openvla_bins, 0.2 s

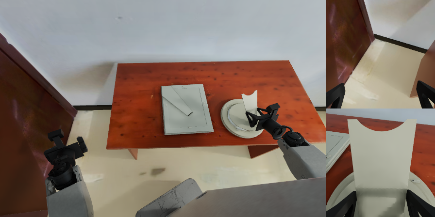R 450 17 805, -30 -56 77, 95 -26 18, 63. L -402 148 682, -43 -31 85, 88 -33 33, 89. Base. Head -30 63. Camera 823, 1 -48 -88

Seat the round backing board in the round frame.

128 126 127 131 128 128 65 128 128 128 128 128 128 253 128 128 128 128 128
